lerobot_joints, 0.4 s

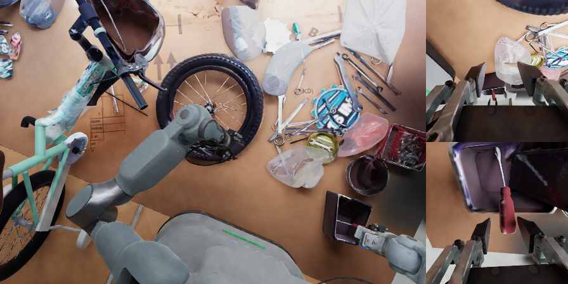R joints 40 29 -141 111 25 -30 -11, 222 -420 153, 2 -15 -99, 100 9 1, 41. L joints 62 -48 -14 -111 -162 -20 -83, 312 133 256, -4 -52 -85, 100 -9 0, 46. Camera 265 207 1304, 4 2 -100, 38 -92 0
{"right_j1.pos": 40.3, "right_j2.pos": 29.3, "right_j3.pos": -141.3, "right_j4.pos": 111.4, "right_j5.pos": 24.7, "right_j6.pos": -29.6, "right_j7.pos": -11.2, "right_grip.pos": 41, "left_j1.pos": 61.7, "left_j2.pos": -48.4, "left_j3.pos": -14.2, "left_j4.pos": -110.7, "left_j5.pos": -161.6, "left_j6.pos": -20.3, "left_j7.pos": -83.4, "left_grip.pos": 46}

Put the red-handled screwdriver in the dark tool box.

{"right_j1.pos": 55.5, "right_j2.pos": 28.9, "right_j3.pos": -151.5, "right_j4.pos": 117.9, "right_j5.pos": 24.4, "right_j6.pos": -30.0, "right_j7.pos": -14.5, "right_grip.pos": 41, "left_j1.pos": 61.7, "left_j2.pos": -48.4, "left_j3.pos": -14.2, "left_j4.pos": -110.7, "left_j5.pos": -161.6, "left_j6.pos": -20.3, "left_j7.pos": -83.4, "left_grip.pos": 46}
